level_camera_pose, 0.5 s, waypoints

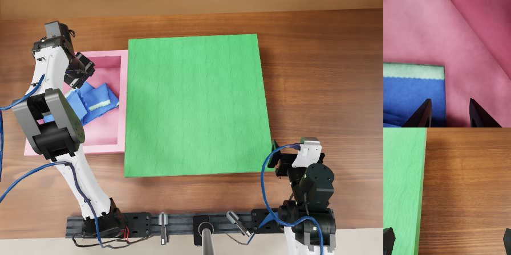R 272 766 196, 1 45 89, 100 4 -3, 92. L -371 841 450, -6 98 19, 61 -11 78, 31. Camera 885, -1 95 31, 100 1 0
R568691299501545589600504497092 L407710362494598519561489578031

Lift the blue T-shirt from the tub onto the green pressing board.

L407711363494598520561487579032
